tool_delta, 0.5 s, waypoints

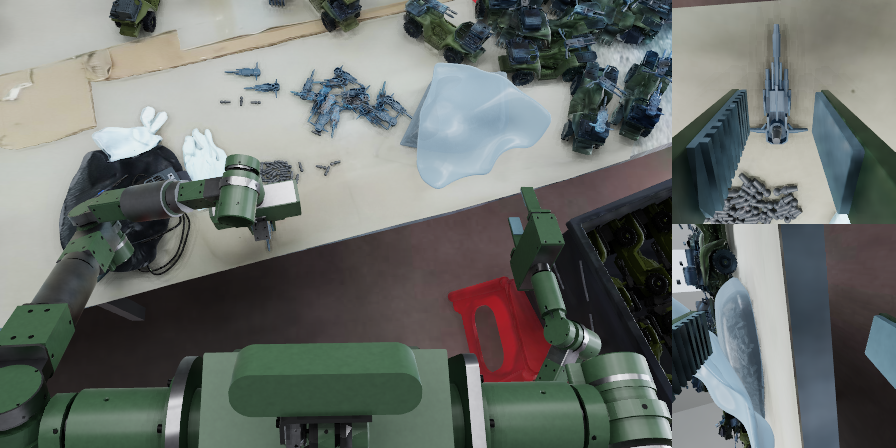R 390 1084 386, -2 37 93, -2 93 -37, 86. L -132 1052 337, -1 100 0, -98 -1 -19, 34. Camera 1099, 1 95 31, 100 -1 0

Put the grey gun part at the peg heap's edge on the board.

R500500500500500500500 L501497534501500500501
